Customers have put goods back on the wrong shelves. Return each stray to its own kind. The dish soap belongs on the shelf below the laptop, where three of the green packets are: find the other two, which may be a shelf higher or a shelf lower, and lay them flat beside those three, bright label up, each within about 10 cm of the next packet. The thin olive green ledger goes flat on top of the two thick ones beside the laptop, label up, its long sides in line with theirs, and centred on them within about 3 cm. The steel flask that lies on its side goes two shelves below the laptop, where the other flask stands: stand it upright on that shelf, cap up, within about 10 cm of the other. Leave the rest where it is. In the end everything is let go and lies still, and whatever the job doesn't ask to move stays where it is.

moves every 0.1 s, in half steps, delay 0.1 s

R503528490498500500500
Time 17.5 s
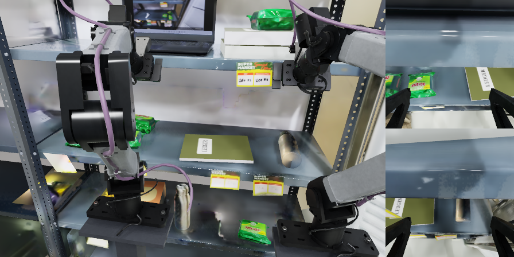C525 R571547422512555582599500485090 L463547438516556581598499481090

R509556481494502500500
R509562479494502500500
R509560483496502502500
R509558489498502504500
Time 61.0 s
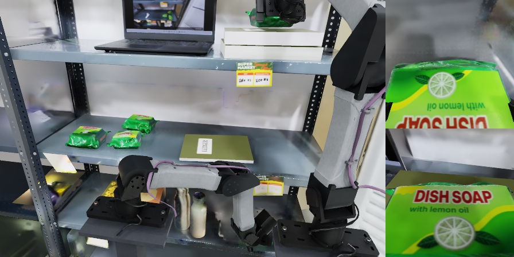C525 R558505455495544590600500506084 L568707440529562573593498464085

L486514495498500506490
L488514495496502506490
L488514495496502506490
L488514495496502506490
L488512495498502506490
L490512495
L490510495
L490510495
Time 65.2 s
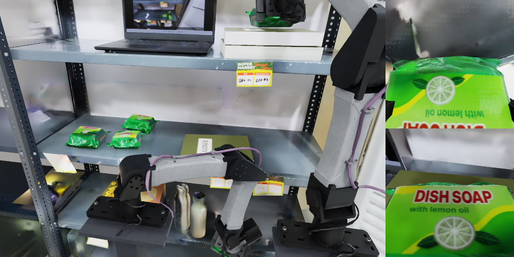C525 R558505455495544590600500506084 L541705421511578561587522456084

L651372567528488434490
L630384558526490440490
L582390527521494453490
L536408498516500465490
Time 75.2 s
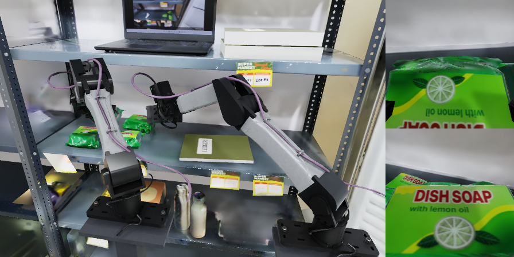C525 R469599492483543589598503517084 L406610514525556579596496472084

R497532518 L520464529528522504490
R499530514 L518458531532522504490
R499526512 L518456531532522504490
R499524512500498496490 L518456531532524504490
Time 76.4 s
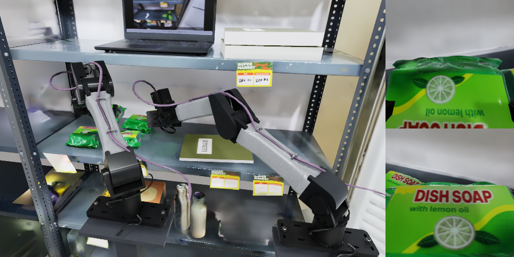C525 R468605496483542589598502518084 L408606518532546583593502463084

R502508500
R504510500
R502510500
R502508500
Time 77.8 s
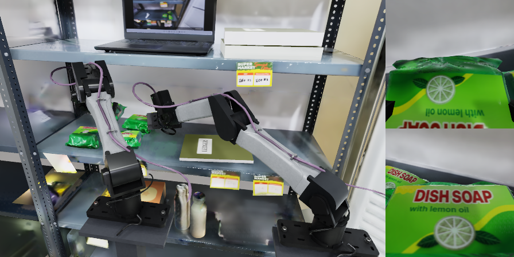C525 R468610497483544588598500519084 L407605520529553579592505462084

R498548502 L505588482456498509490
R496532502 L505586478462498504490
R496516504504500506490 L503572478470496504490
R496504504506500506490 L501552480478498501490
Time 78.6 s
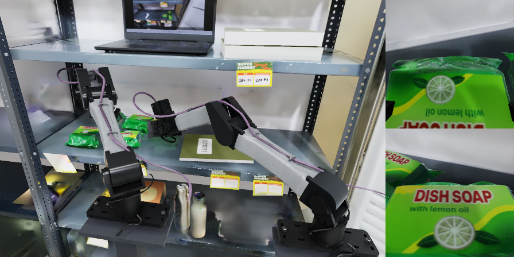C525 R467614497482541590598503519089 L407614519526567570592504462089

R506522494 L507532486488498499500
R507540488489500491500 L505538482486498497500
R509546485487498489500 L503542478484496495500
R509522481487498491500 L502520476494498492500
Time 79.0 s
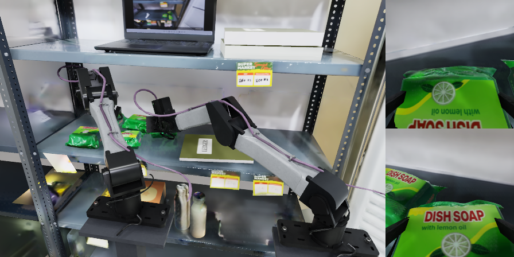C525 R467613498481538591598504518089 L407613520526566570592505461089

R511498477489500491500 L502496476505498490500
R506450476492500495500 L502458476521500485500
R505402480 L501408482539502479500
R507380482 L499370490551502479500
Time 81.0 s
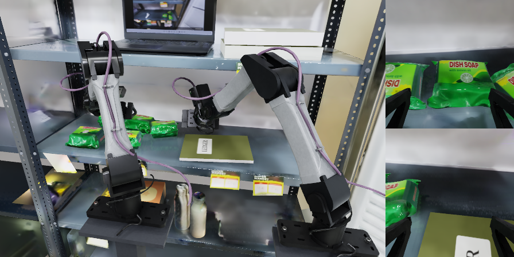C525 R508602481489552585599510506089 L433599495533546582594491468089

R553492485499502514481 L549480477500488498481
R555494482499502514481 L548484473498486496481
R568500472497502514489 L560492460496486494489
R549496481499502512500 L546488471498488496500
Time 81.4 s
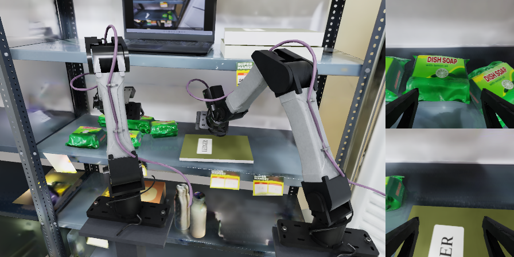C525 R520603477490554584599514503071 L443598490531549581595488471070

R551498483499502512500 L546486473500488496500
R551500479499502514500 L548488471498486496500
R564508470497502514500 L560494462496484494500
R549502479497502512500 L546492473498486496500
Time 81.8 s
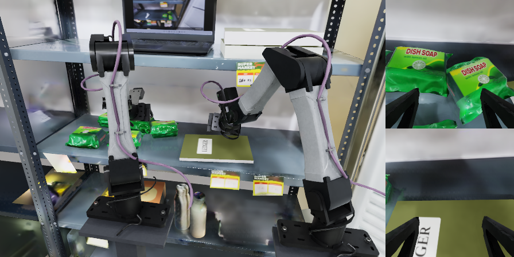C525 R531605473491555583598518499071 L454598484530552580595485473070

R551502481499502512500 L546494473498486496500
R551504477499502512500 L546498471498484496500
R560514466495502514500 L556504462496484494500
R545510475497500512500 L544498473498486496500
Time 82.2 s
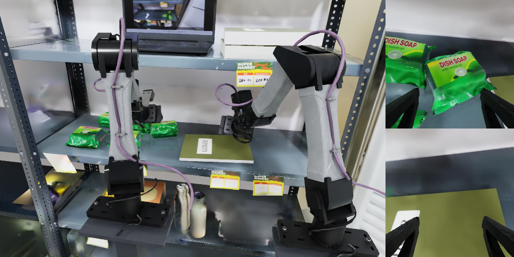C525 R544607469492557582597522495071 L466599478529555578596483476070

R541510479497500512500 L543502475498486494500
R537510478499500512500 L544508473498484494500
R542516471497500512500 L556518466495484492500
R529512478497500510500 L545512475498486494500
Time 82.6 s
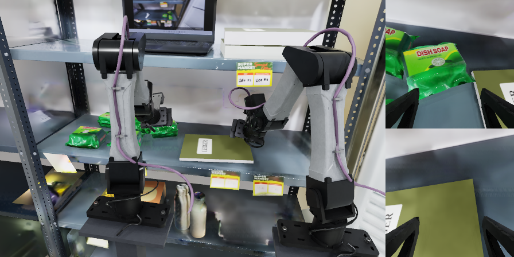C525 R551609465491559581597525492071 L475602474529557577596480479070

R513502491501498508500 L539512481498484494500
R494496498502496506500 L537516484500482494500
R488496499502496506500 L541522481498484494500
R490498499 L541526481498486494500
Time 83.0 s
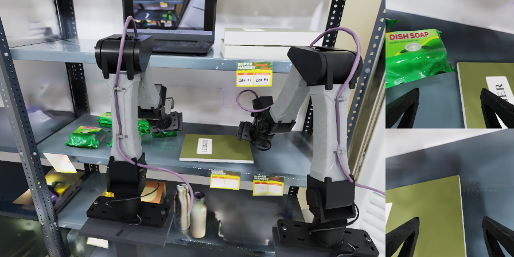C525 R554610464491558581596527491071 L486605470529559575596477482070

R492500497 L527526486498486494500
R492500497 L515530487496484496500
R492500497 L511530487496486496500
R494500498 L509526489496488496500
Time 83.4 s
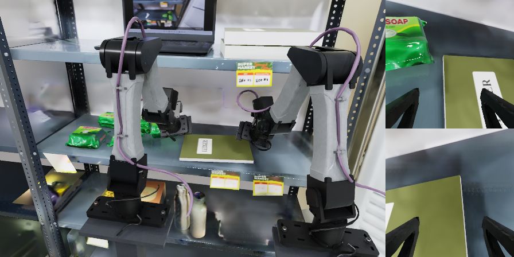C525 R554610464491558581596528491071 L491607468528560575596475484070

R496500498 L505524492498490496500
L503522492498490498500
L503522490498490498500
L505522490498492498500
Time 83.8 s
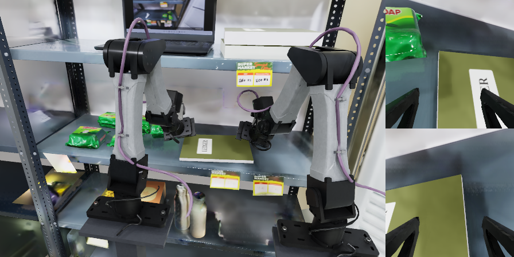C525 R553610464490558581596528491071 L494609468527560575596474486070

L503522490498492498500
L497520492498492500500
L494516492498492500500
L492514495498492500500
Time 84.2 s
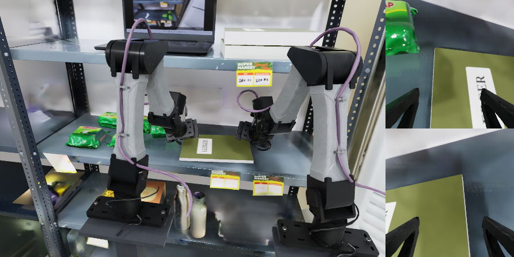C525 R553610464490558581596528491071 L495610467527561575595473487070

L490514495498494500500
L492514495
L492514495
L492512495
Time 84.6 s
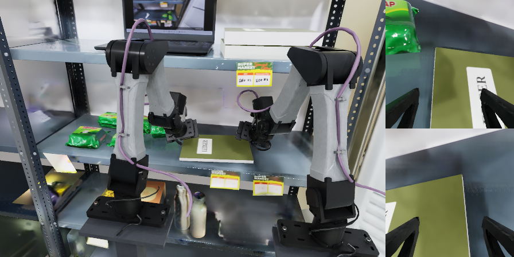C525 R553610464490558581596528491071 L495611467526561575596473489070

L494508496
hold
hold
hold
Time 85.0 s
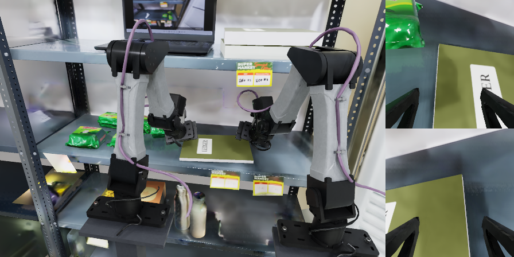C525 R553610464490558581596528491071 L494612466525561575596473490070

hold
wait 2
R498526500498498498500 L500526494
R494552498498496498500 L499550492500498500500
R492568499 L503560492
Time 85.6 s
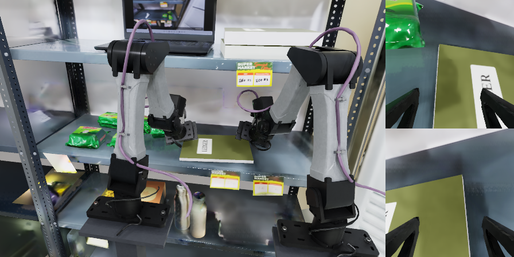C525 R553611464489557581595529492071 L493618465524563574596474491070

R492582497494496498500 L508550497
R480558497 L527512508508498497500
R468528504 L534512498
R460510507 L539512489
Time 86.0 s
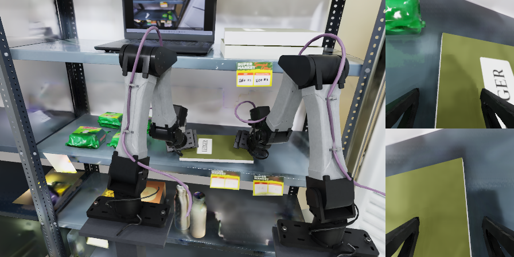C525 R550618463487559580596528494071 L496620466523559578596474491070

R464508508 L542510491494500498500
R479508511 L526510494492500499500
R479508509 L514510497492500501500
R479508509 L514510495492504499500
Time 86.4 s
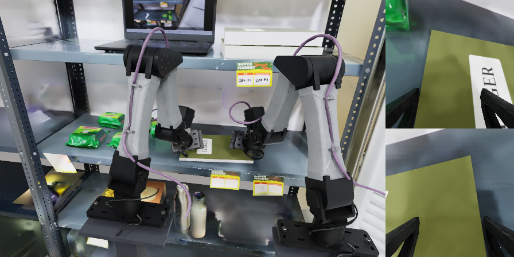C525 R548618463491559580596526491071 L499620465521559578596474493070

R479508509 L514510495492504499500
R479508509 L514510495492504499500
R479508509 L514510495492504499500
R478508507498494502500 L514510493494506498500
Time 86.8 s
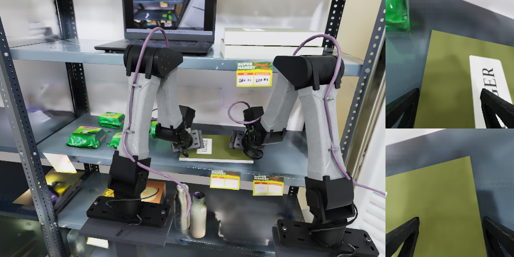C525 R548619464493559580596526490071 L499620466520559578597475494070

R480506503498494504500 L514510493494506498500
R479506491498494504500 L515510485494508498500
R481504481498494504500 L515510479494508498500
R480506467498496504500 L514510467494510498500
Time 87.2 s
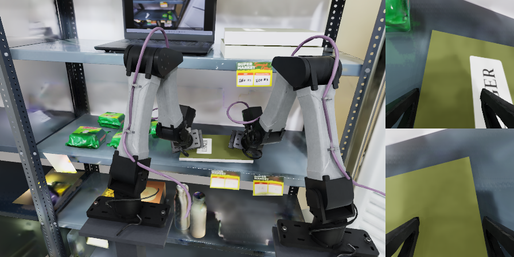C525 R548619465493559581596525489071 L499620466520559578597475494070

R481506451498498504500 L513510455494512498500
R482506433498500504500 L514510439494514498500
R483506421496502504500 L515512429494516498500
R487504419494502506500 L519512425494518496500
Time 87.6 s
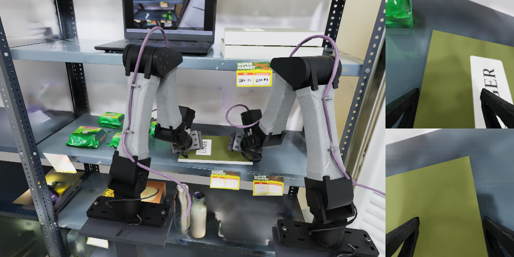C525 R547620459495558581596525488071 L498620462520559578597476493070

R489504421494504506500 L521510424494520496500
R490502443496502506500 L522510440494518494500
R493500446496502506500 L524510442492518495500
R493500450496502506500 L525510446492518495500
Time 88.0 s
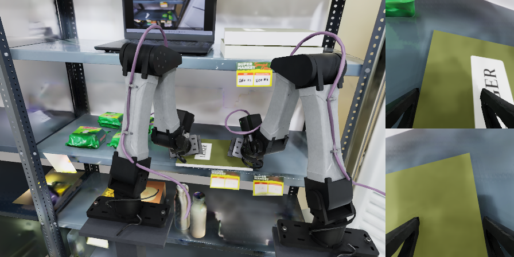C525 R547620450497558581596525485071 L498620455521559578597477491070

R493502446496502504500 L526510440492520495500
R493502458 L525510450492518495500
R494502462 L525510454492518495500
R496500464496500506500 L527510454492518493500
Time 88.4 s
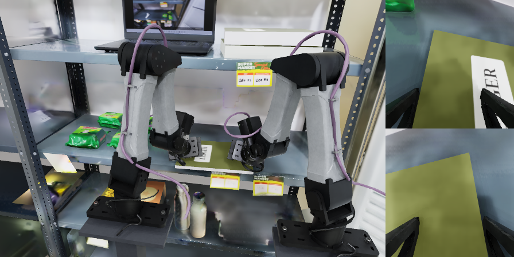C525 R546620446499558581595525483071 L498620452522559577597477489070

R496500462496500506500 L527510452492518493500
R494502462496500506500 L525510452492518493500
R494502464 L525510454492518495500
R494502464 L525510454492518495500
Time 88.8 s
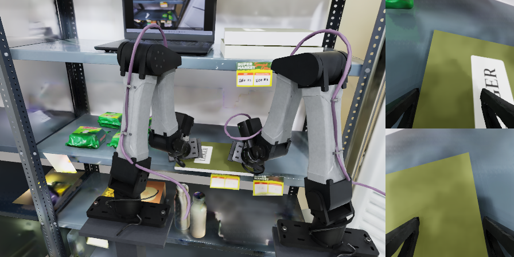C525 R546620443500558581595525481071 L498620450523559577597477488070

R494502468 L525510456492518495500
R494502474496498504500 L526510462492518493500
R495502478496498504500 L526510466492518493500
R495502480496498504500 L526510466492518493500
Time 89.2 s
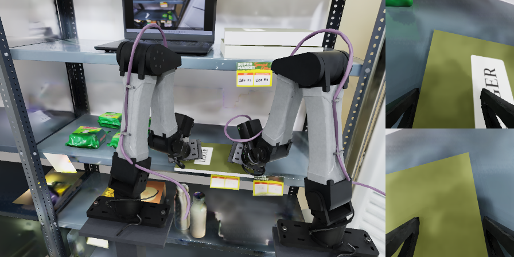C525 R546620441501558581595525481071 L498620448524559577597478488070

R495502480496496504500 L526510468492518493500
R495502480496496504500 L526510468492516493500
R495502484496496504500 L524510470492516495500
R495502490 L524510472492516495500
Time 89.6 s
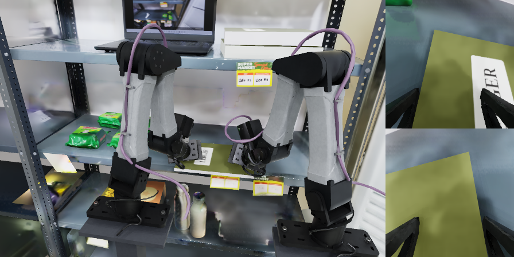C525 R546620439500559581595526481071 L498620448524559577597477487070

R494502496 L524510474492516495500
R494502498 L524510474492516495500
R494502498 L524510474492514495500
R494502498 L524510474492516495500
R494502498 L524510474492514495500
R496502498 L524510474492514495500
R496502498 L524510474492514495500
R496502498 L524510474492514495500
R494502498 L522510475492514495500
R494502498 L522510475492514495500
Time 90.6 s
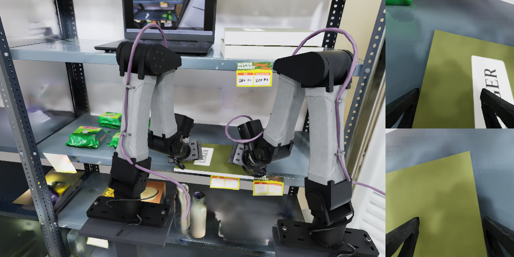C525 R546620439500559581594527481071 L498620448525559577596477486070

R496502500 L524510474492516495500
R510490501 L497500484492516495500
R526482502 L472490496492516495500
R526482502 L472488496492514495500
R535450508504504496500 L472458498496510498500
R547420511507510490500 L470426504
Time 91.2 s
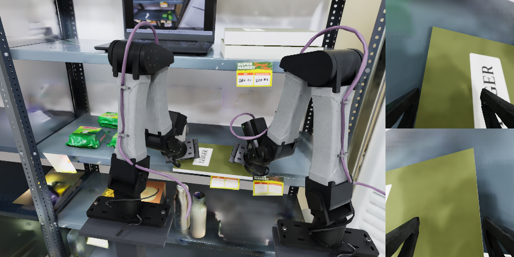C525 R545617437490562578594532486071 L496618445534563570594471481070

R541424507513508477489 L441428512506492508500
R534452504518508461489 L415448519507482510500
R542502497509512451494 L407486518503476514500
R550516493509516445500 L401496514501474516500
